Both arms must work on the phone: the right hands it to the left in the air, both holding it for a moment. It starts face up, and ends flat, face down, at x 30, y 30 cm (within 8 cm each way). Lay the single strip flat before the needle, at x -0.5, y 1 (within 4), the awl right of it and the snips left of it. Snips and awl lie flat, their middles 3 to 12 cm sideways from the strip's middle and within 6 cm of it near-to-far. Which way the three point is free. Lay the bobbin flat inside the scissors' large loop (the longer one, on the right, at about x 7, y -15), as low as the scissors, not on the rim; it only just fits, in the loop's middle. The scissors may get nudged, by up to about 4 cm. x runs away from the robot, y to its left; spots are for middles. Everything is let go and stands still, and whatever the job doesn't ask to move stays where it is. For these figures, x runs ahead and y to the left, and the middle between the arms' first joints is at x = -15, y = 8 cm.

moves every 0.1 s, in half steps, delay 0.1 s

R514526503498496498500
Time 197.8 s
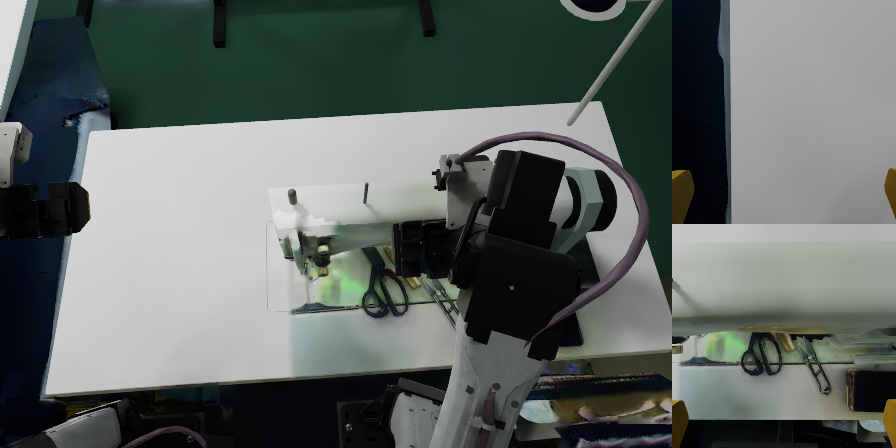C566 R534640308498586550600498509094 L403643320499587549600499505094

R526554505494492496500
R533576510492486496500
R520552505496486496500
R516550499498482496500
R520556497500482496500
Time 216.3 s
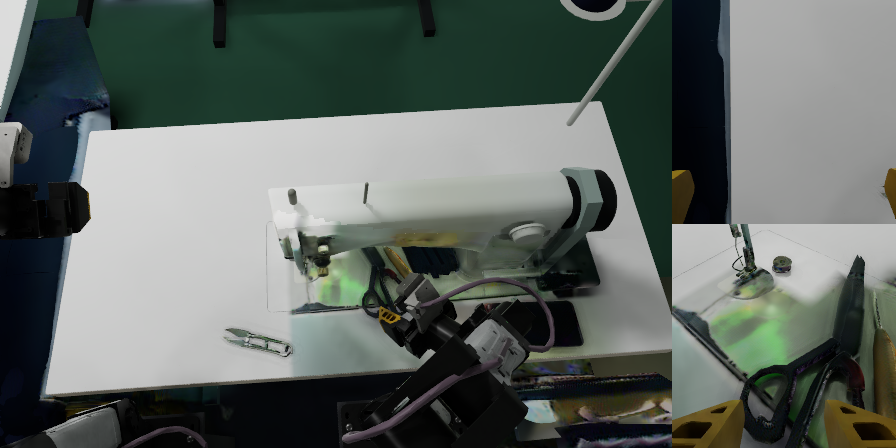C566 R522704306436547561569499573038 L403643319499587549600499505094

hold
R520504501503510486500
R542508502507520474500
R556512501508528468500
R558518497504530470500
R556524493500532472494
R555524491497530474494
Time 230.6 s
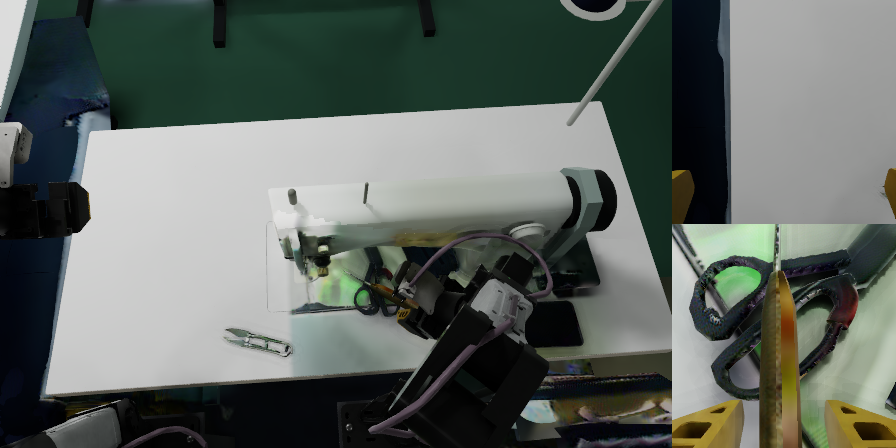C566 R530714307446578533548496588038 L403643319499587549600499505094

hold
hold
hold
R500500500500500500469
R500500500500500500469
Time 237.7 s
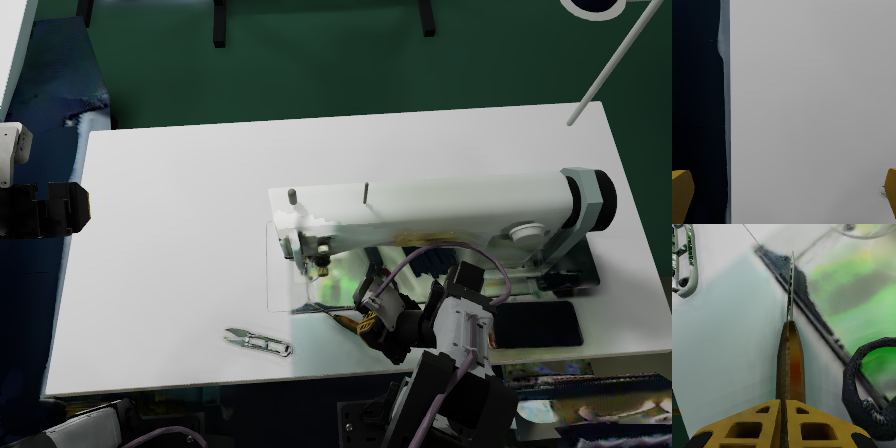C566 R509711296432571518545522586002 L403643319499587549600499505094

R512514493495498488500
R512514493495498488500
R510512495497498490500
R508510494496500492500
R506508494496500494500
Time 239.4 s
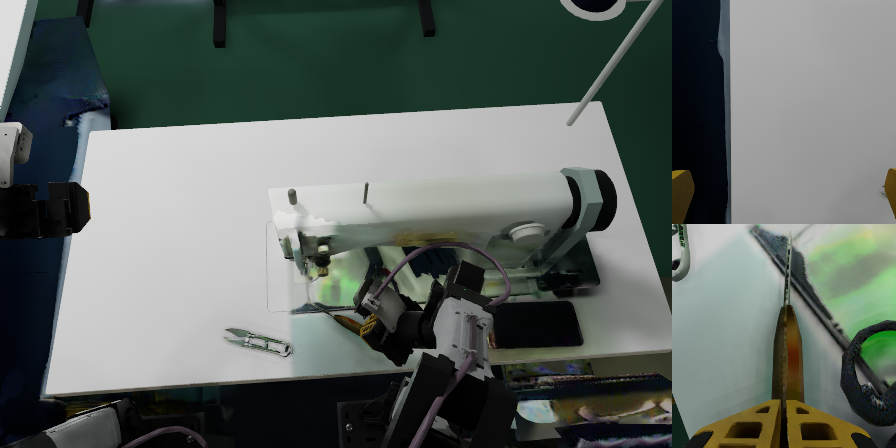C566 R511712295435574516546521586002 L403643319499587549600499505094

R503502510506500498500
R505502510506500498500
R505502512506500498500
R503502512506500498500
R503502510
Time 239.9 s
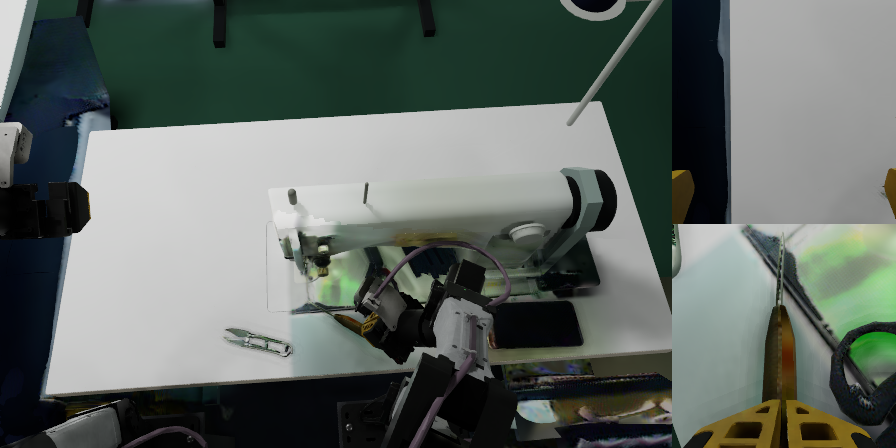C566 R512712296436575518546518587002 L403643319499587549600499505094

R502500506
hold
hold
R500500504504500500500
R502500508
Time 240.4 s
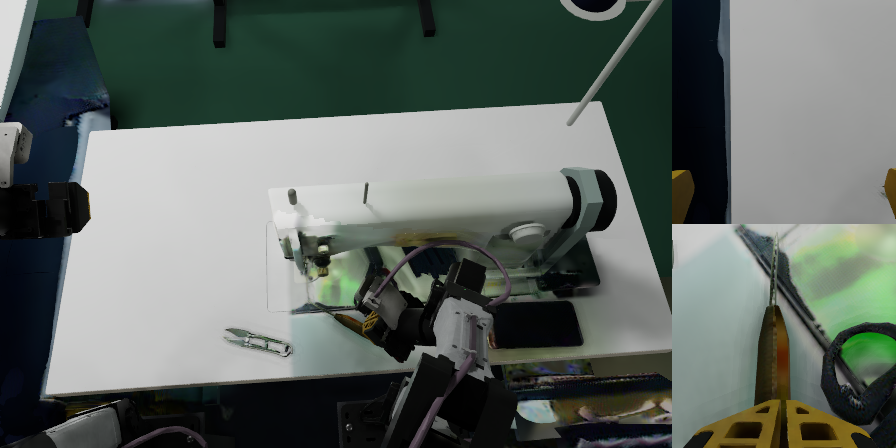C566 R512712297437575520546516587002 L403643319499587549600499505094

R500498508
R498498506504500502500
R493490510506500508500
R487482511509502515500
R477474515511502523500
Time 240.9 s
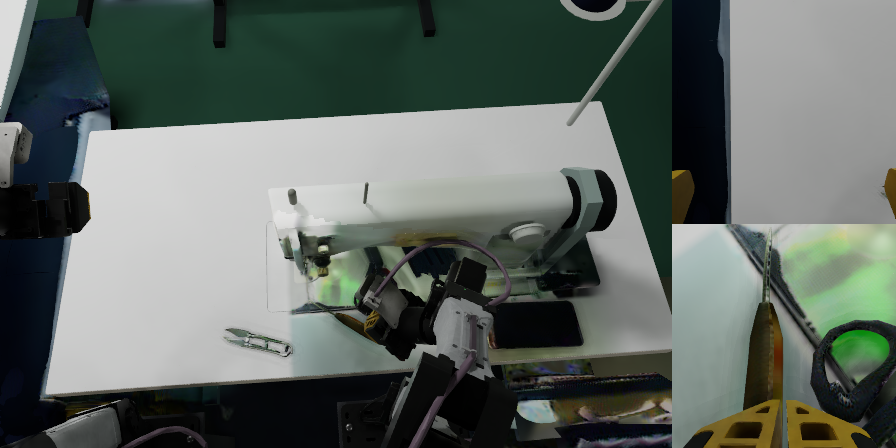C566 R513713298438576520546514588002 L403643319499587549600499505094

R469466518514502529500
R473468516513502525500
R479474513511500521500
R483480509507500514500
R486484507507500512500
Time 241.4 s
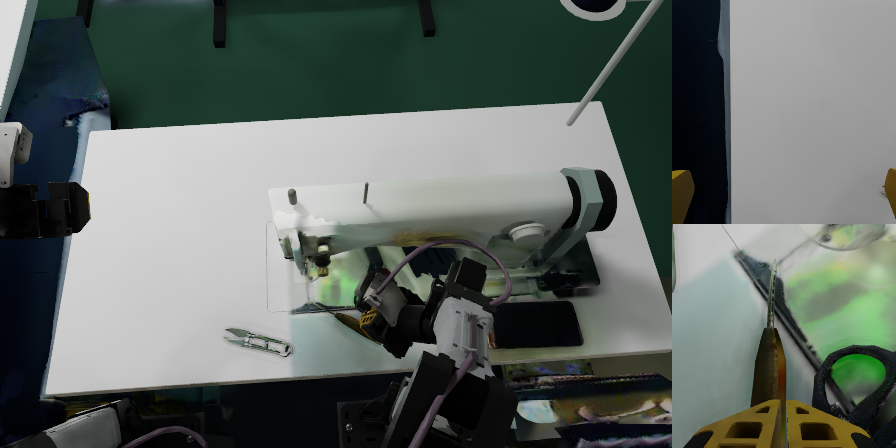C566 R510711299433570523546515588002 L403643319499587549600499505094

R488484507507500510500
R490484507507502510500
R492486508506500508500
R494490506504500506500
R496494504
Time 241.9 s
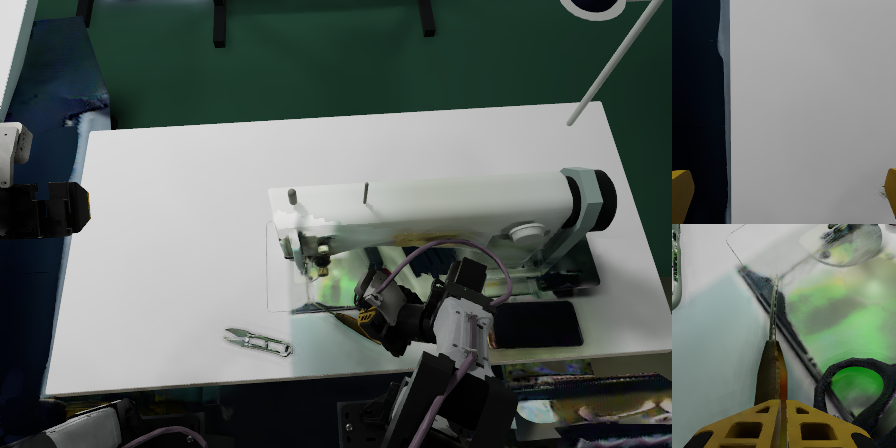C566 R509709300430567525546515588002 L403643319499587549600499505094

hold
hold
hold
hold
R517494513508516498500
R531490524514532499500
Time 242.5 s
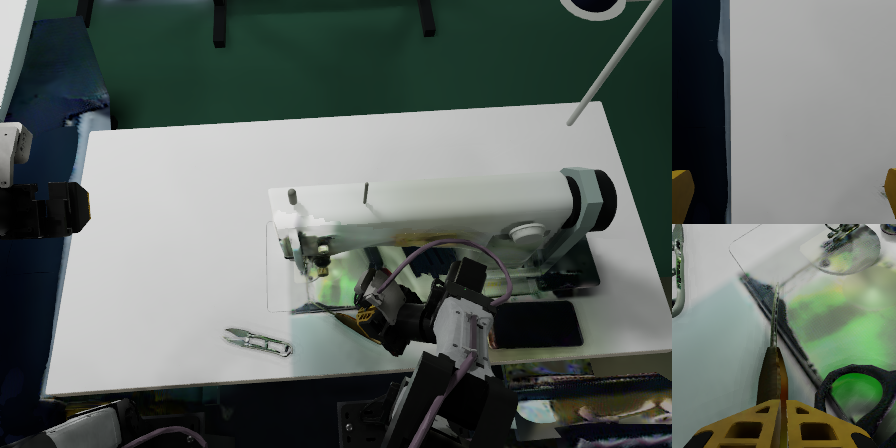C566 R509708301430566527546514588002 L403643319499587549600499505094

R543492526516544501500
R543502516510548505500
R545508515506550506507
R549510515506550506507
R551510511505552510511
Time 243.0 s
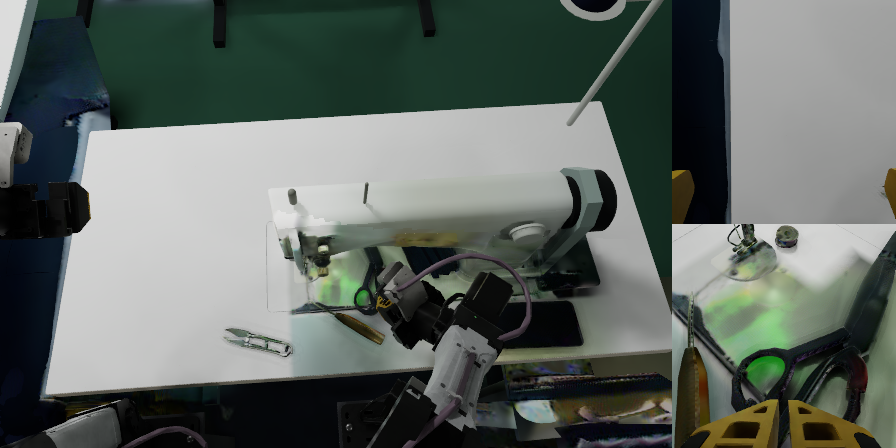C566 R520706308445562556569496572005 L403643319499587549600499505094

R554508509505552510509
R556512507503552510510
R556516507501548510506
R536520500495536514500
R524532499487528515500
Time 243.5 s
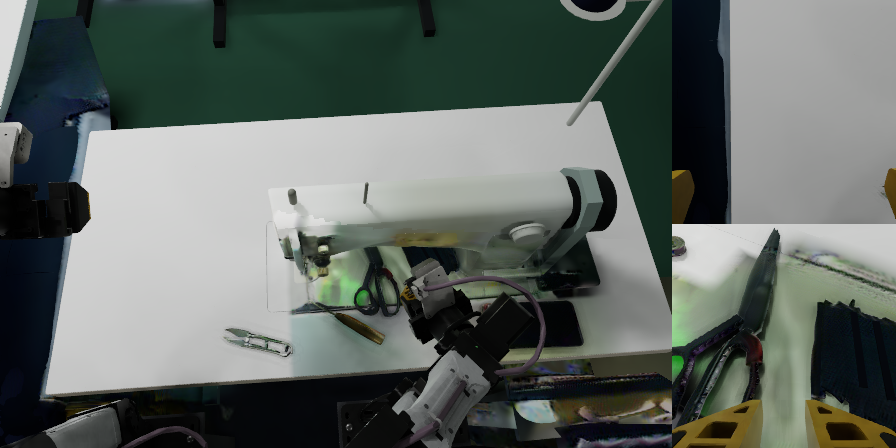C566 R533705313467555577588487546019 L403643319499587549600499505094

R518542501483522513500
R516550501481522511500
R512550497479520511500
R504542492481516509500
R500538492483512509500
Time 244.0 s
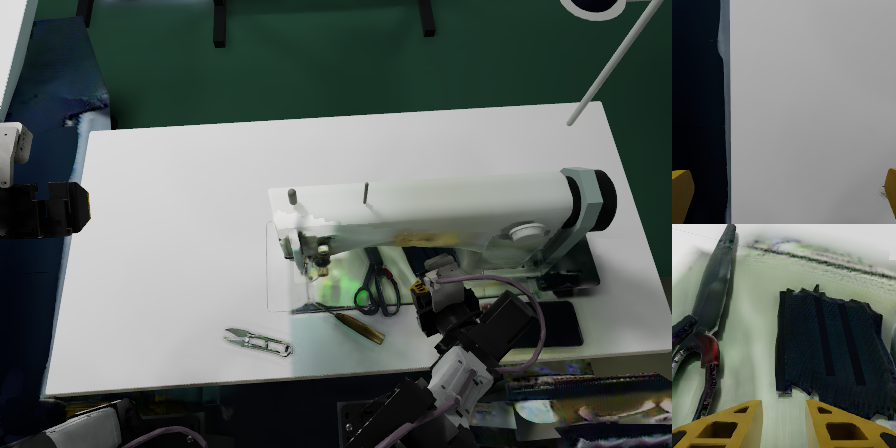C566 R538708316474555579593492537019 L403643319499587549600499505094

R498538494486508507500
R496540494483506509500
R494538494483506509500
R496532494486506505500
R496526492490506503500
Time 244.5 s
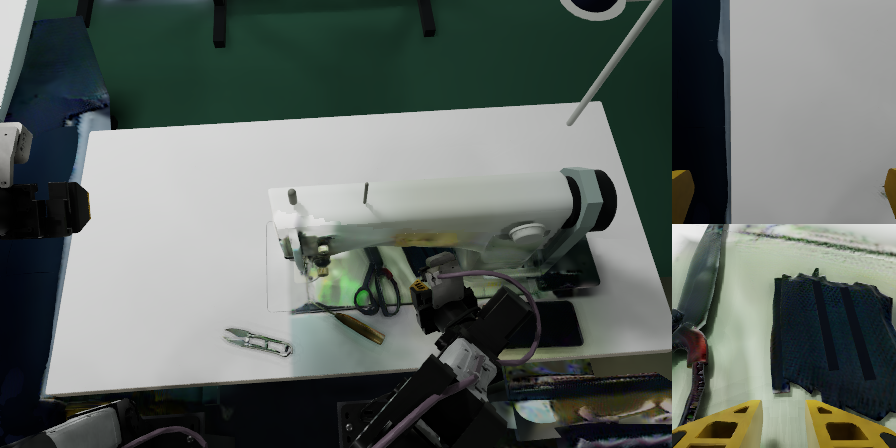C566 R538712317473558577594497535019 L403643319499587549600499505094

R497522488490506503500
R495522486490504503500
R495522486490504503500
R495522486490504503500
R495522486490504503500
R495522486490504503500
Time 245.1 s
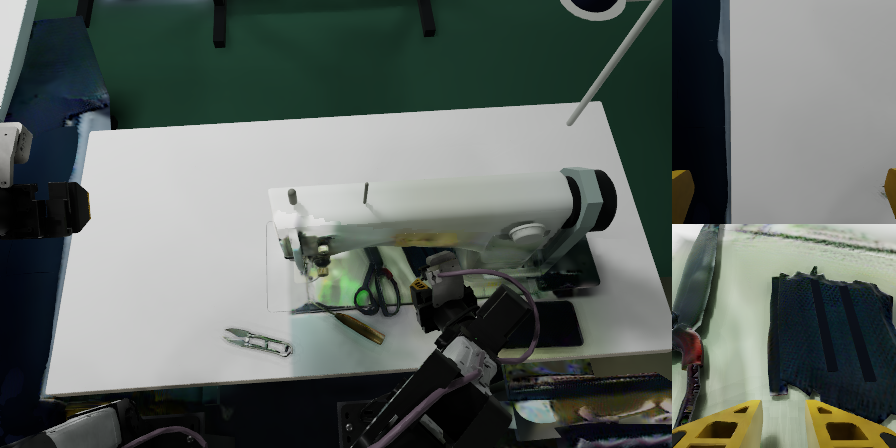C566 R538713318473558577594497535019 L403643319499587549600499505094

R495518488492504502500
R496512492494502502500
R498506496
hold
hold
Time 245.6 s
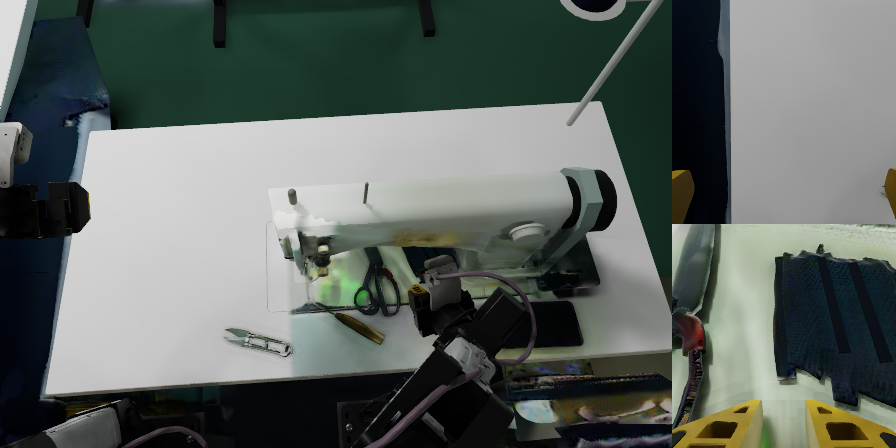C566 R538715316474561575594500533019 L403643319499587549600499505094

hold
R498502508
R495504516
R493506520
R495506518
R497506514496506502500
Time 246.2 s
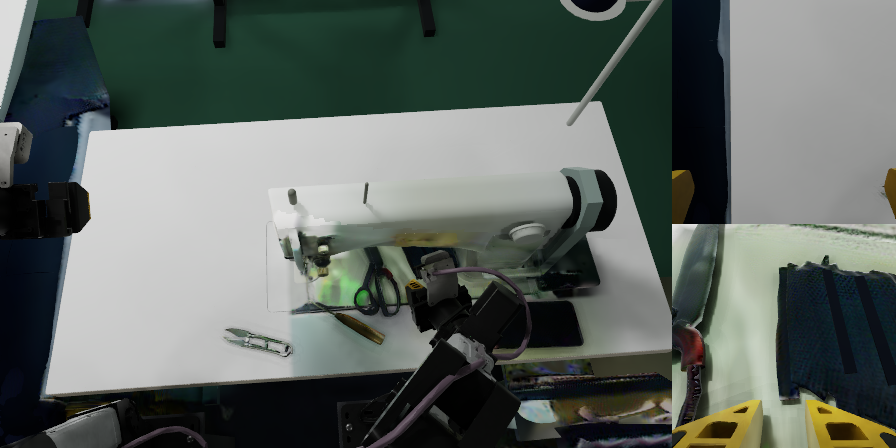C566 R537715319472560575594499535019 L403643319499587549600499505094

R499508512494506502500
R499508512496506502500
R499508514496506500500
R502510508494506500500
R504510500494506500500
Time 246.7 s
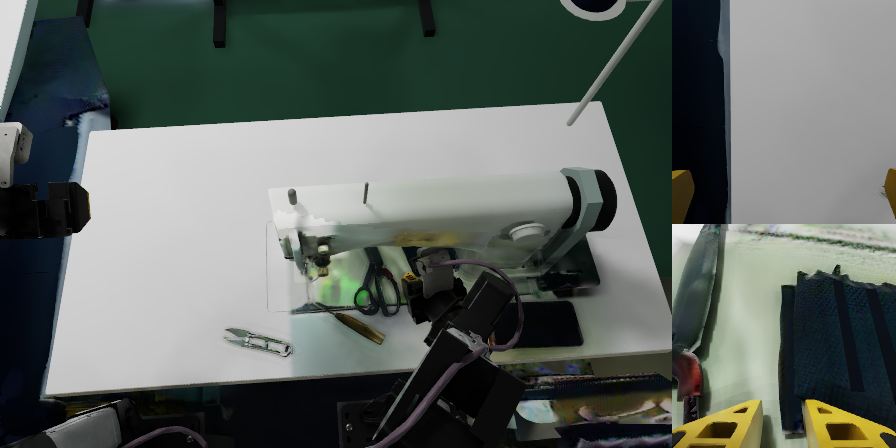C566 R535715322472559575594499535019 L403643319499587549600499505094

R506510498494506500500
R506510498494504500500
R504510498494504500500
R504510498496504500500
R504510498496504500500
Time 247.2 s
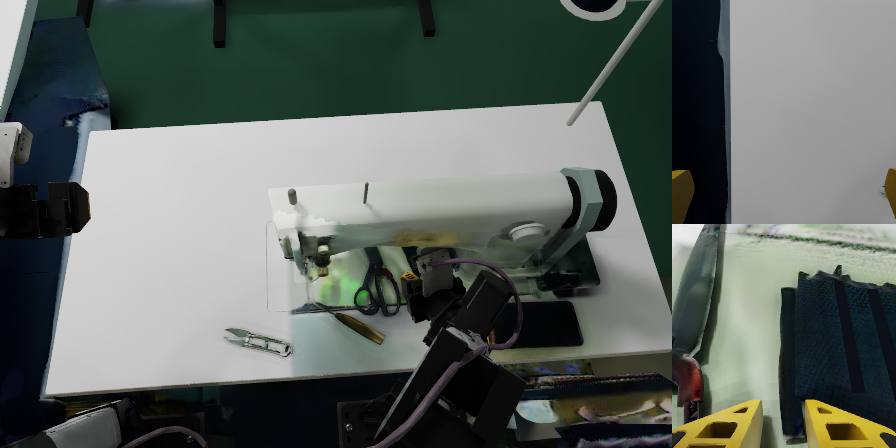C566 R535715322472559575594500535019 L403643319499587549600499505094

R504510496494504498500
R504510496494504498500
R504510496494504498500
R504510496494504498487
R504510496494504498487
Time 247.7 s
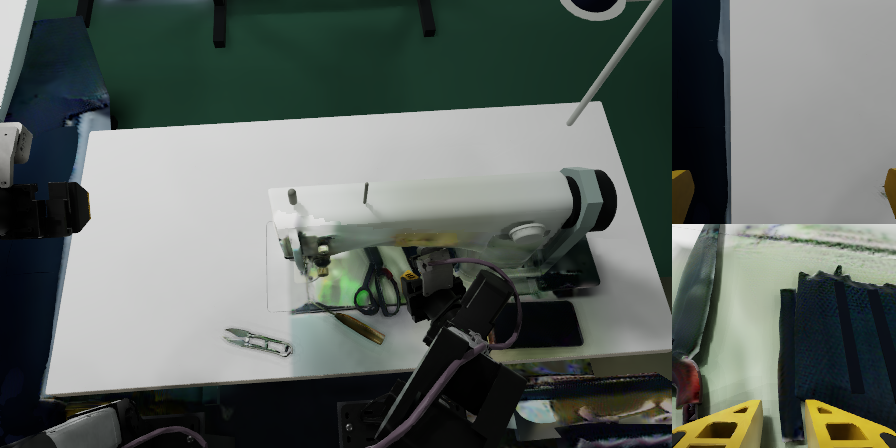C566 R535715323473559576594500534016 L403643319499587549600499505094

R502510494
R500508494
R500508494
R500508496
R500508496
R500508494
R500508494
R500508494
R500508496
R500508496
R500508494
R500508494
R513488481502502496500
R524468467509504490500
R516448461517494485500
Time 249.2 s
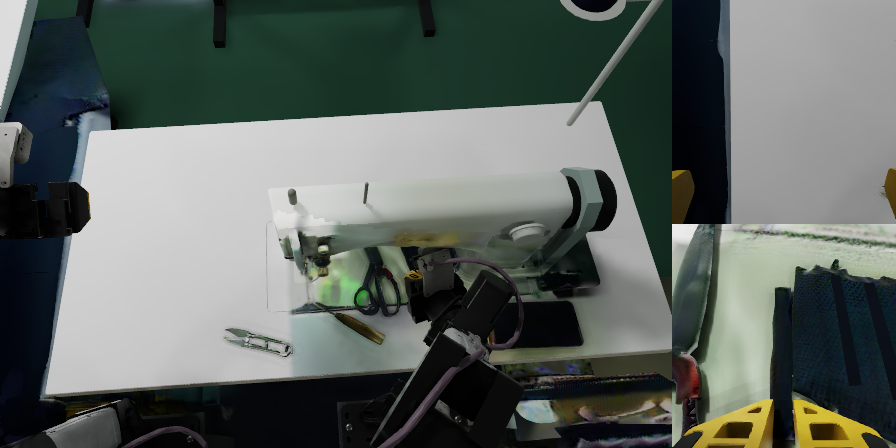C566 R536715320474562574595502532008 L403643319499587549600499505094

R502430468525480481500
R467430480531464486500
R446430495537452486500
R452438503535456488500
R444452505529456492500
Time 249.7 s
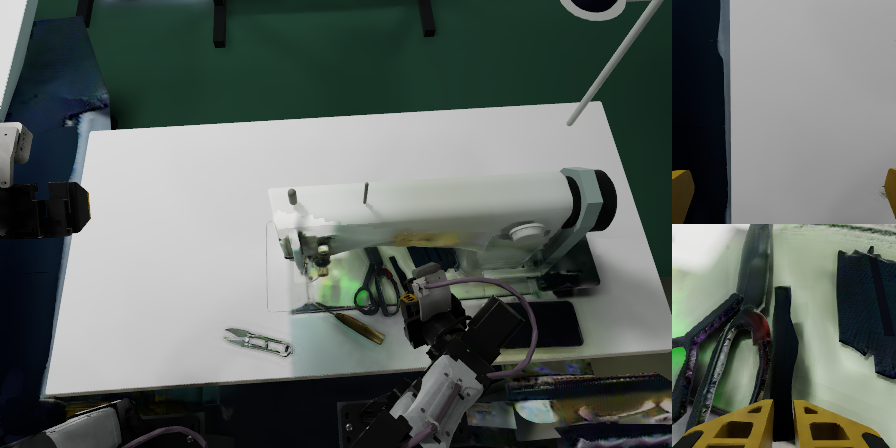C566 R530710310467561572591500541008 L403643319499587549600499505094

R432462504525452491500
R446468507520462493500
R446468505518462493500
R438468502514458495500
R430464494512452493500
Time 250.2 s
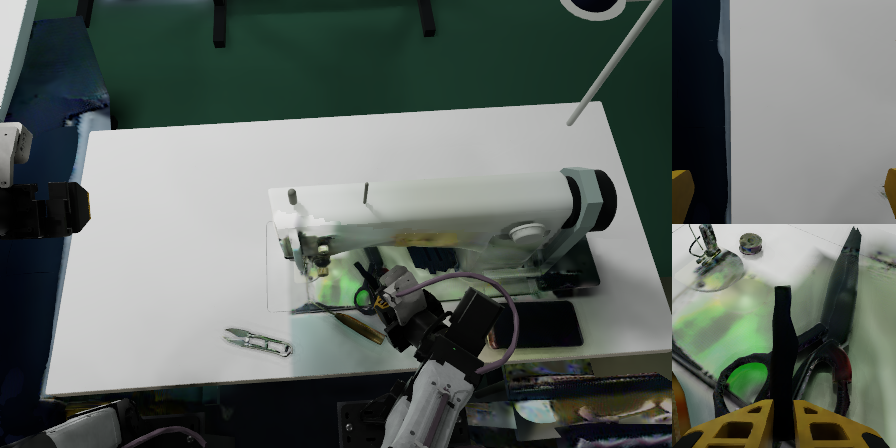C566 R518707308450558565577495564008 L403643319499587549600499505094

R432460490512452493500
R437460486515454491500
R437462484515454491500
R439470476513454489500
R442476471511456489500
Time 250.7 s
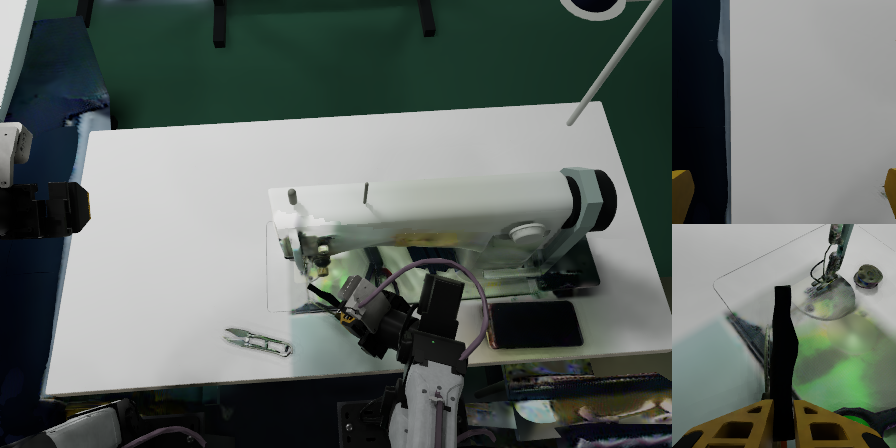C566 R502705301433561543551495586008 L403643319499587549600499505094

R465480486512470493500
R479492489508480494500
R485502487502484494500
R483510481500482496500
R485514483498484496500
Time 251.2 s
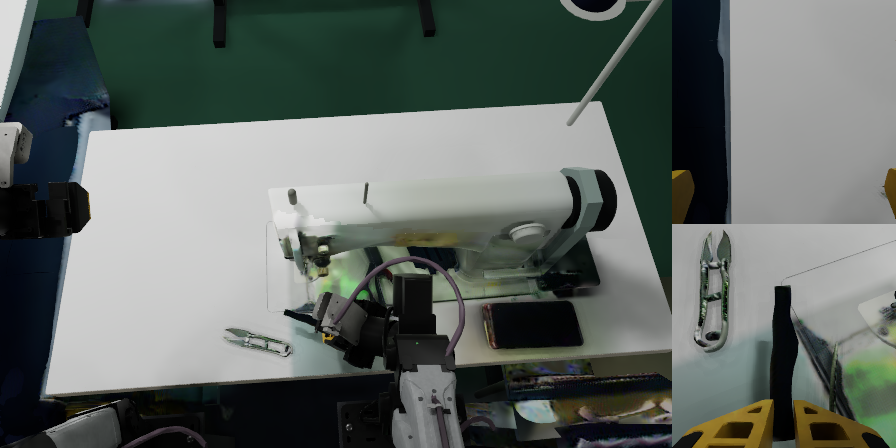C566 R494706295430565528532494594008 L403643319499587549600499505094

R487514483498488498500
R490514491500492500500
R496512502
R496512504500498502500
R496512504
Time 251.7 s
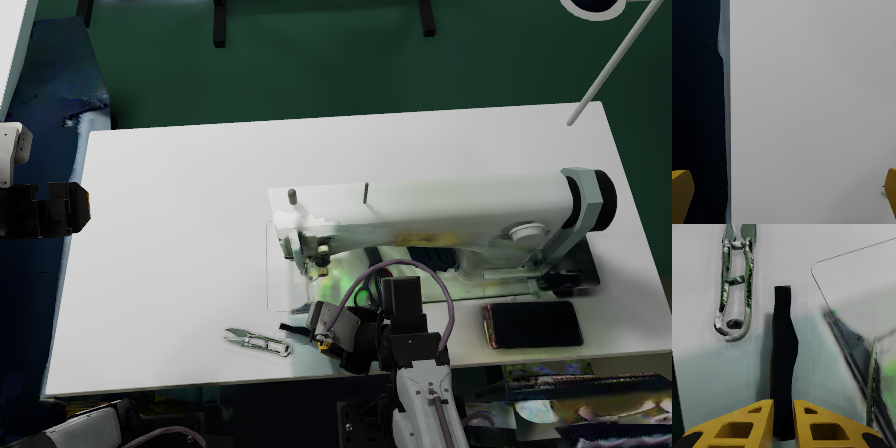C566 R493710291430568521527498596008 L403643319499587549600499505094

R496512504500498504500
R496512504498498504500
R496504504
R496496506504498504500
R498494506506498504500
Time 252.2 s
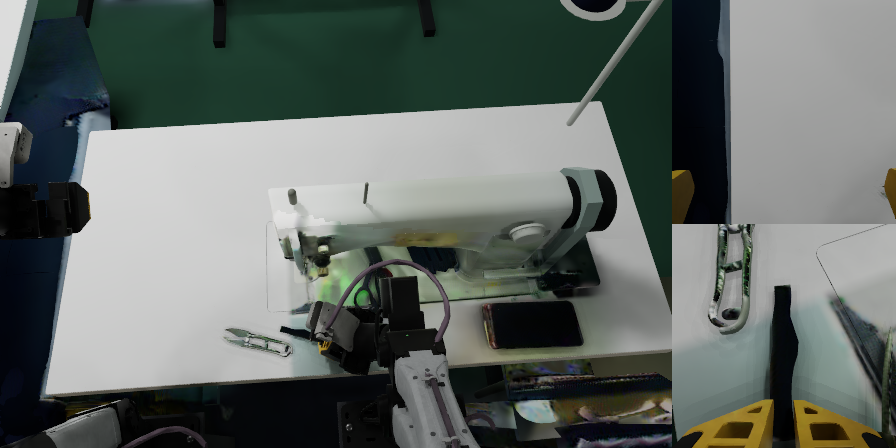C566 R493714291430569518527501596008 L403643319499587549600499505094

R498494506506498504500
R496494506506498504500
R496494504506498504500
R496494504504498504500
R496494504
R496494502
R496494502
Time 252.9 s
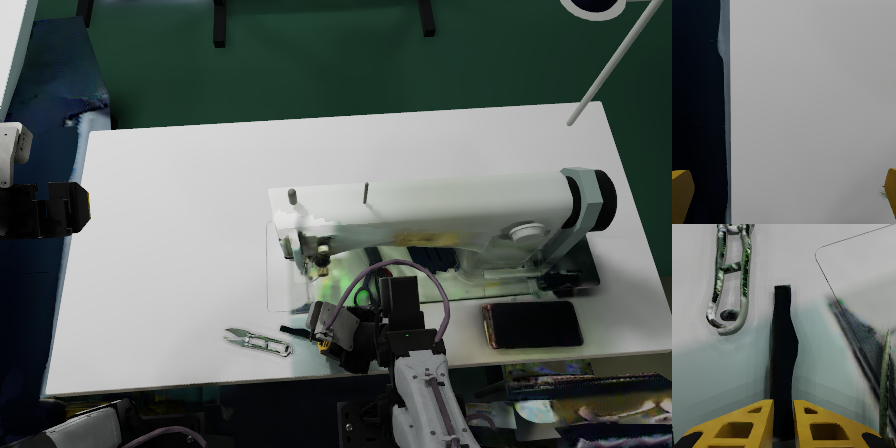C566 R493714291430569519526500597008 L403643319499587549600499505094

R498496502
hold
hold
hold
R500500502500500500512
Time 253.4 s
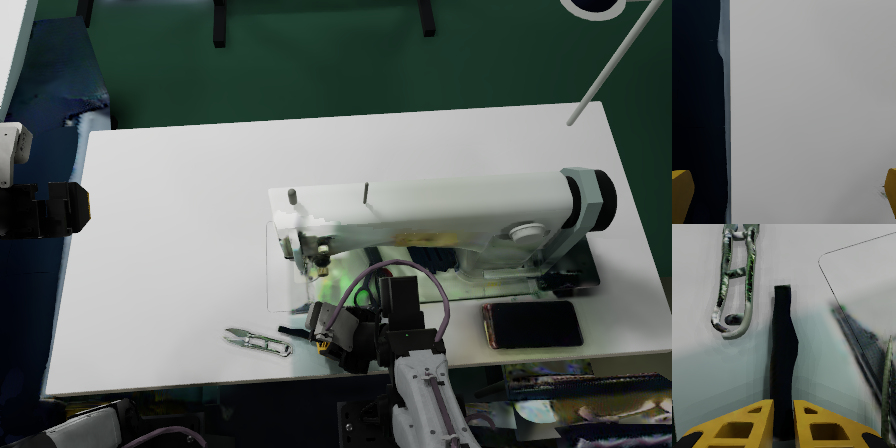C566 R492713291429568518525500597008 L403643319499587549600499505094

R502498502502500500512
R502498502502500500507
hold
hold
hold
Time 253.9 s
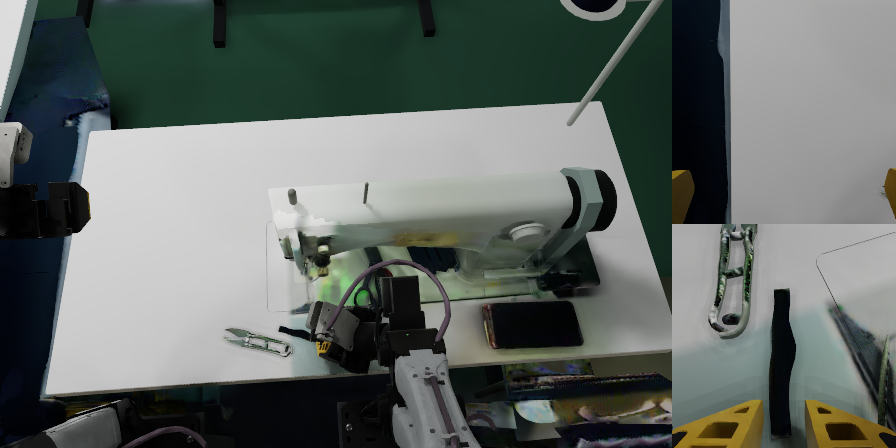C566 R492713292429568519525499597019 L403643319499587549600499505094

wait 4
R500476502516502501500
R500450504532502502500
R513442521530514500500
R526452532512528499500
R536472534490540497500
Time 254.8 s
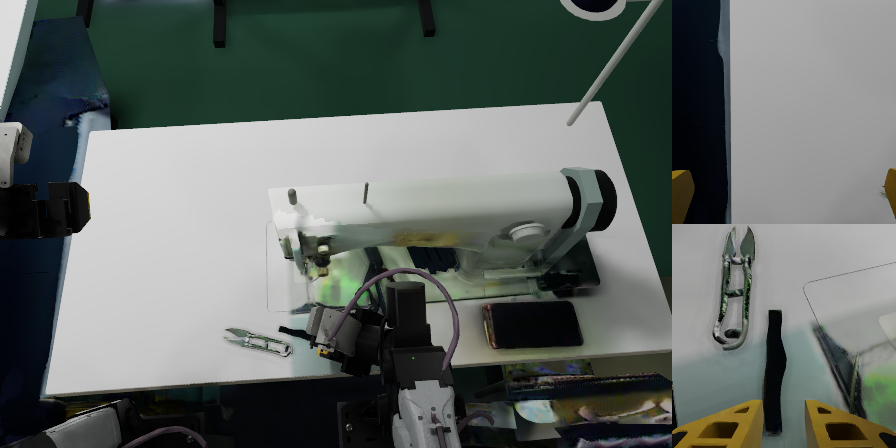C566 R493706292429564530528486595019 L403643319499587549600499505094

R542486532478544495500
R547500523470546492500
R551504521466548492500
R553504517466548492500
R555504517466548492500
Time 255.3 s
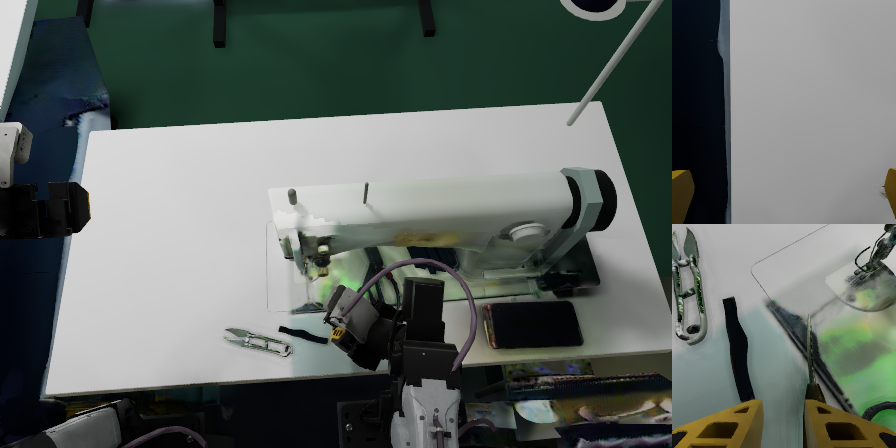C566 R501704296439570537552500586019 L403643319499587549600499505094

R557504515468548492500
R559502513470548492500
R560502509472548492500
R562502510475548491500
R562502508476550491500
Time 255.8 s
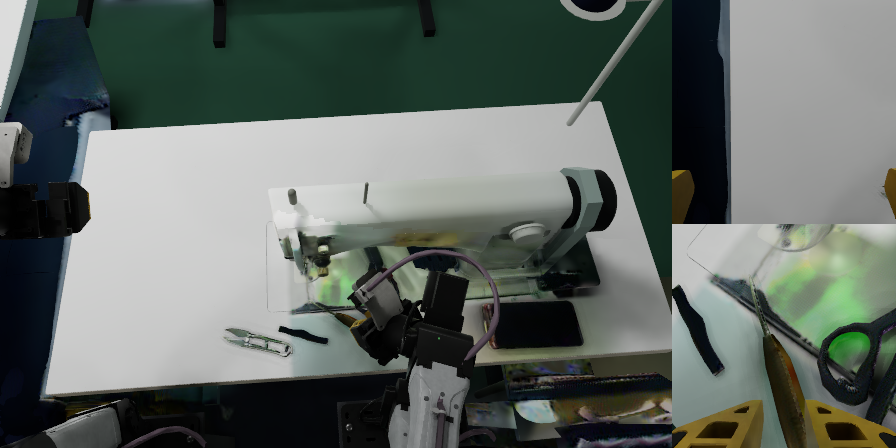C566 R511705297451579538575515565019 L403643319499587549600499505094

R564502508476550493500
R566500506478552493500
R566500506480554493500
R566498508484554491500
R568498508484556491500
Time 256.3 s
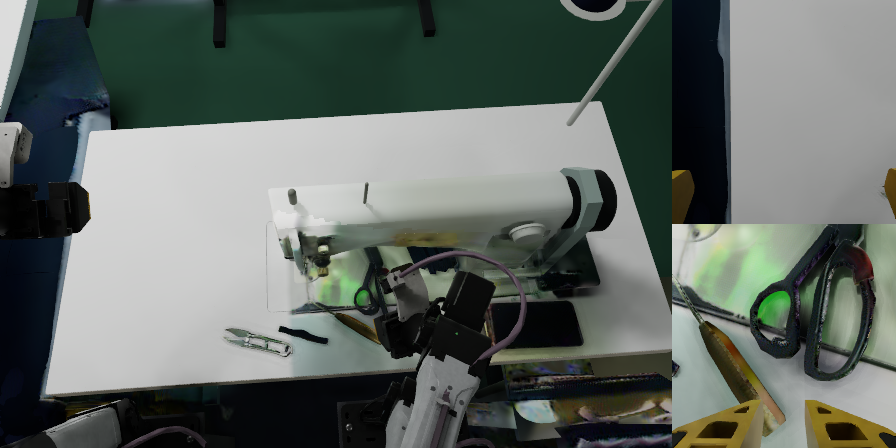C566 R522705298465584541591520536019 L403643319499587549600499505094

R572498508486556491500
R574496508488558491500
R576494508489558489506
R578492506489558489506
R580492501486558491508
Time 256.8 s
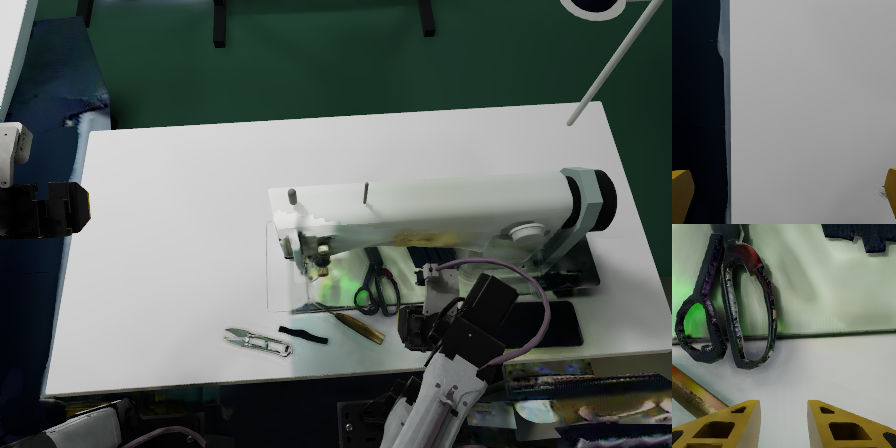C566 R533705299482588544598519501023 L403643319499587549600499505094

R582492497486558491506
R581492493484558491508
R581492491482556493506
R581492487480556493509
R581494485478556495507
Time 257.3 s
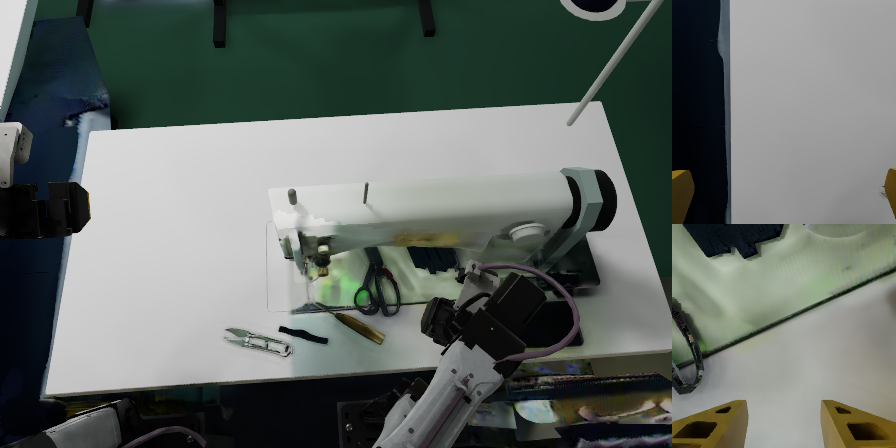C566 R546704298496592538593517466036 L403643319499587549600499505094

R583492481478556495509
R583490479476556495506
R583488477476554497509
R585486477476554499507
R590488475478556501510
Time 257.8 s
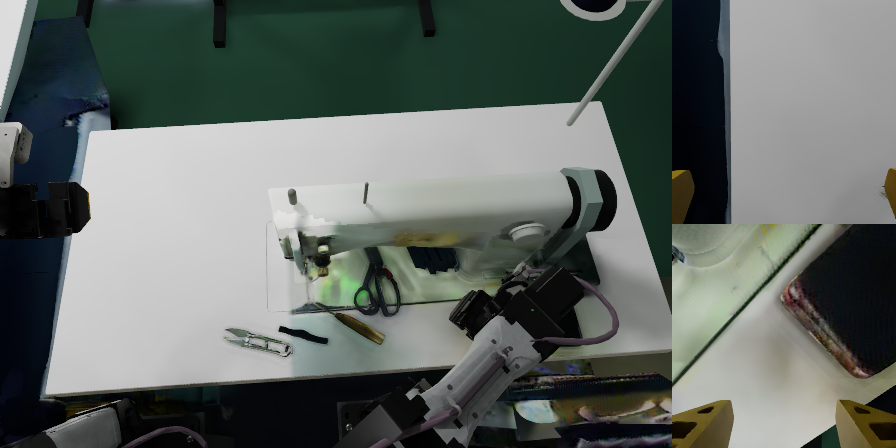C566 R560703295503597525576514436050 L403643319499587549600499505094

R592486475478554501507
R596486475480554503510
R597486478480552503508
R573492482484540499500
R571494484486540501500
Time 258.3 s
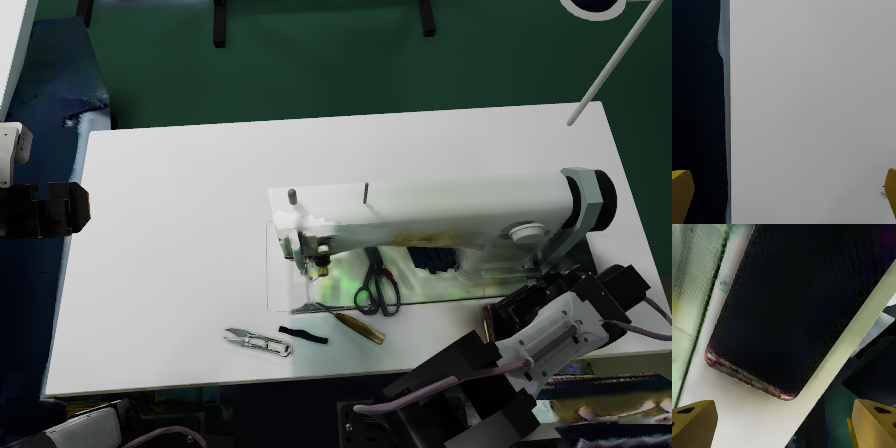C566 R577701292503599513551510414065 L403643319499587549600499505094

R579494483488544503500
R571496486490536501500
R566498496490538501500
R570498504492544504500
R571506522494550504505
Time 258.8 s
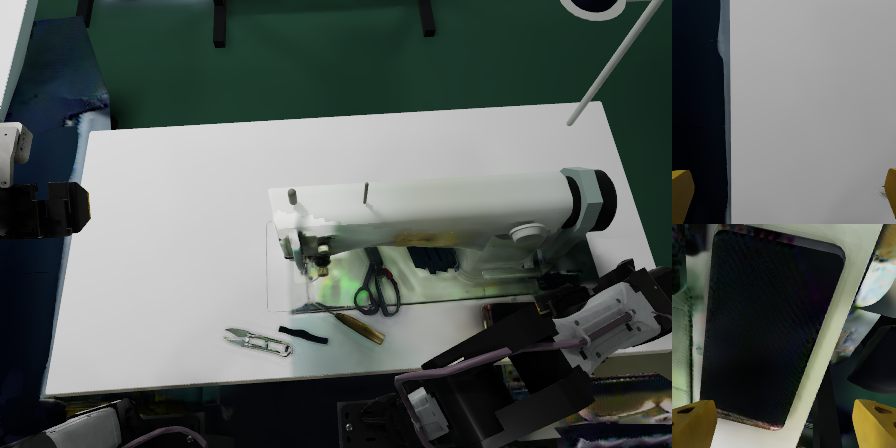C566 R589700292500600509530509405065 L403643319499587549600499505094

R556510529494548504505
R536510528494538502500
R523518517494526504513
R511526511492516504513
R508524504492510504506
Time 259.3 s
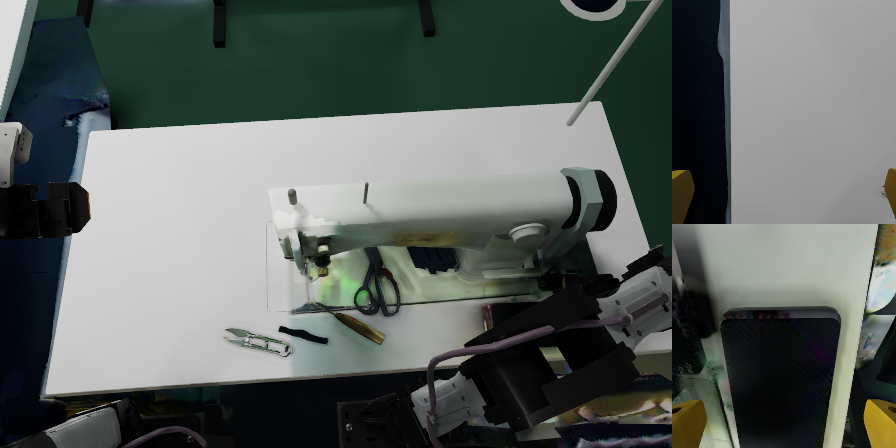C566 R598703296497600508507509401079 L403643319499587549600499505094

R508522504492506502513
R510520505492504500513
R510520507492502500506
R512518507494502500500
R508514504494502498500
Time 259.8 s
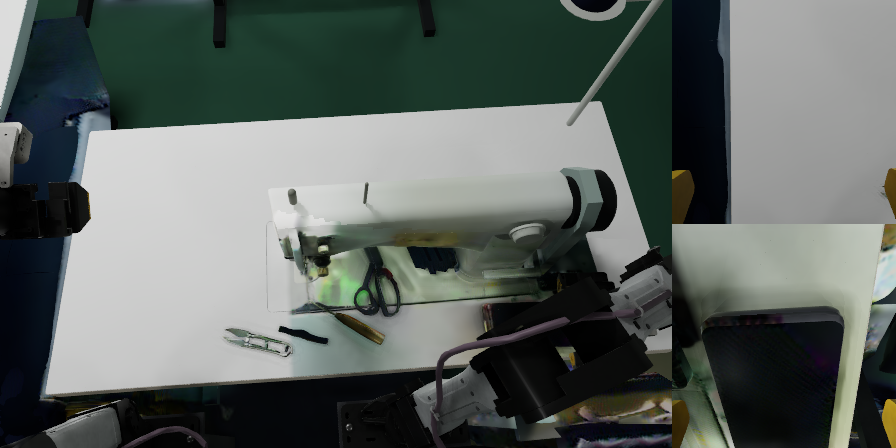C566 R597707296492600506504506400093 L403643319499587549600499505094

R504512500494502498500
R500512498492500498500
R500512498492500498500
R500512498492500498500
R500512498494500498500
R500512498494500500500
R500512498494500500500
R498512498494502500500
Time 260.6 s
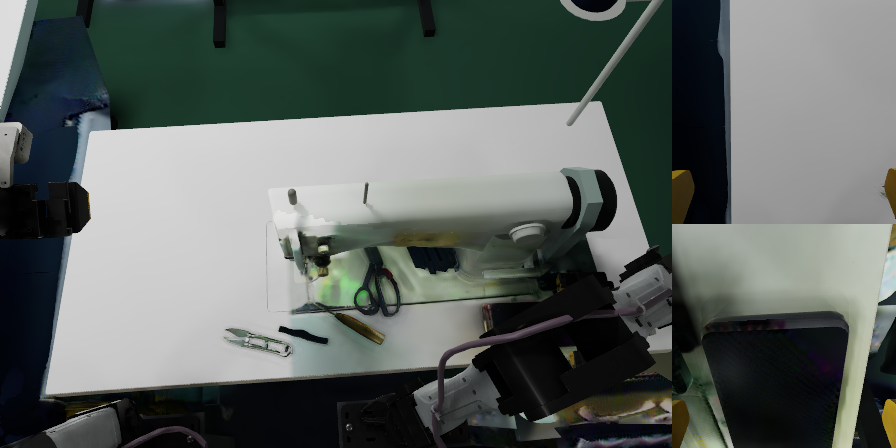C566 R597708297492599506504506400093 L403643319499587549600499505094

R500508496494502500500
R500506494
R500504494
hold
hold
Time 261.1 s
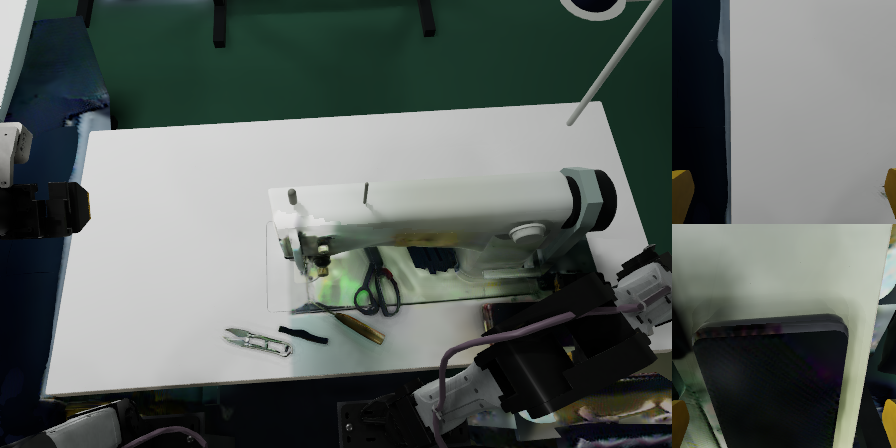C566 R597709296492600503503504400093 L403643319499587549600499505094

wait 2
R500506502
R498512502500498502500
R500514504
R498516504498498502500
R500516506498498502500
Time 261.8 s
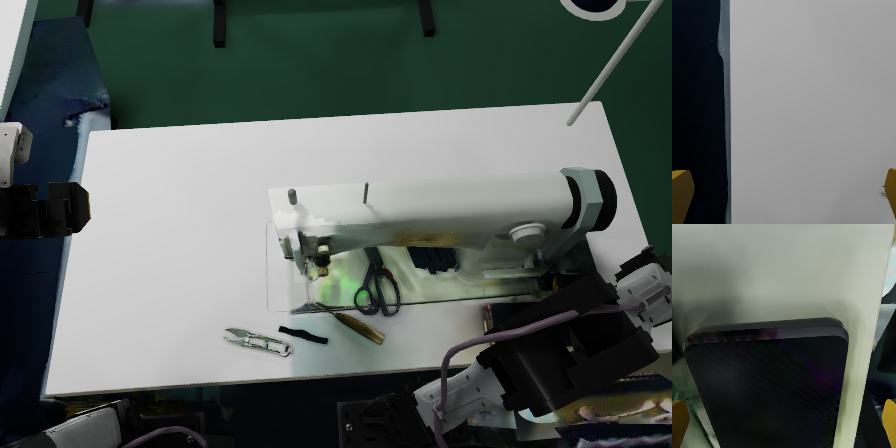C566 R597711296491600503503503400093 L403643319499587549600499505094

R500514504
R500514504498498502500
R500514504
R502512504500498502500
R500512504
